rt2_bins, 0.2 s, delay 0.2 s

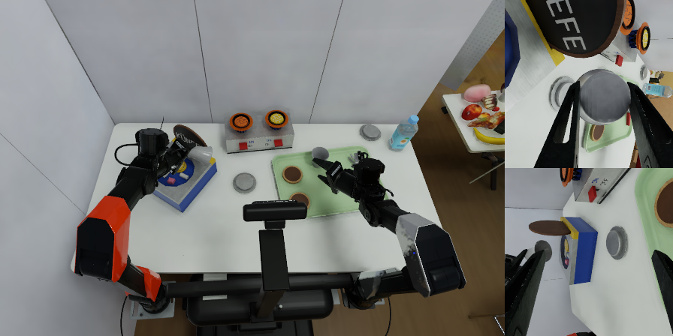R 316 -181 174, 70 61 -36, -13 -39 -91, 81. L 364 209 207, 71 -43 -55, 28 -54 79, 35. Camera -169 40 955, 53 -2 -85, -1 -100 1

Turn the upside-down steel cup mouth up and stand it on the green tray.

0 128 136 124 141 130 128 35 128 113 126 117 126 127 197
